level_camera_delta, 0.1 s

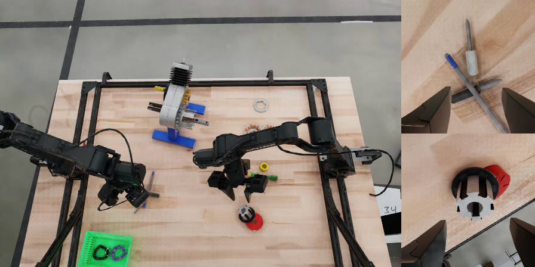R 106 971 164, 22 75 -62, 88 -43 -21, 49. L -247 982 190, 23 95 -22, -70 32 64, 38. Camera 1053, -2 92 38, 100 3 0

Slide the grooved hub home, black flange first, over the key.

R501501495500501496499 L500500500500500500501
